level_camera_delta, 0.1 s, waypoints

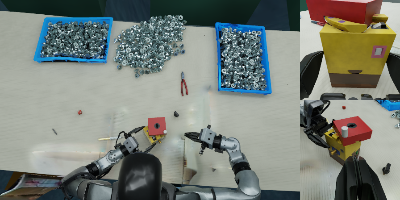R 157 1007 184, -89 34 30, 32 0 95, 0. L 3 1097 194, 85 9 52, 53 0 -85, 81. Camera 1158, 1 95 31, 100 -1 0

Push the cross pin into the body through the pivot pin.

R500500500499500500500 L480497489501500499501
